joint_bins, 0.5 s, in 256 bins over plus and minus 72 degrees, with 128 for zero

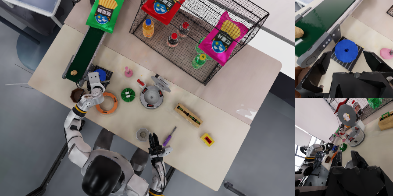R joints 31 -31 -9 -44 75 30 15, 208 -102 120, 75 64 -16, 33 -59 -74, 21. L joints -25 43 -1 -4 -91 41 75, 337 290 65, 55 44 -71, 62 -78 1, 81. Camera 263 -42 1268, 8 4 -100, 47 -88 0

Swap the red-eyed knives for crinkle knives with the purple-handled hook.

158 147 147 120 56 110 105 84 128 128 128 128 129 128 128 255
